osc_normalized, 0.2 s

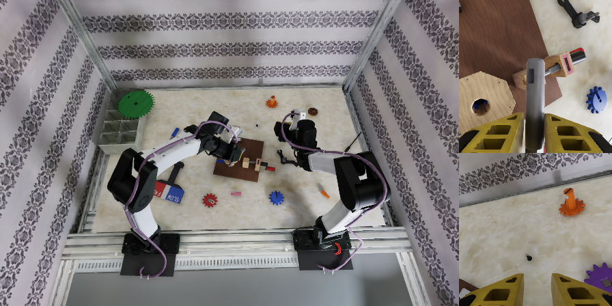R 431 -191 128, 88 31 -36, 18 -92 -36, 19. L 295 -6 116, 11 -59 -80, -53 -72 45, 13. Camera -177 22 957, 50 0 -87, -2 -100 -1

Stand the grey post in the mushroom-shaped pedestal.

[0.029, 0.129, 0.002, 0.098, 0.080, 0.045, 0.61, 0.075, 0.057, 0.004, -0.025, 0.050, 0.128, 1.00]
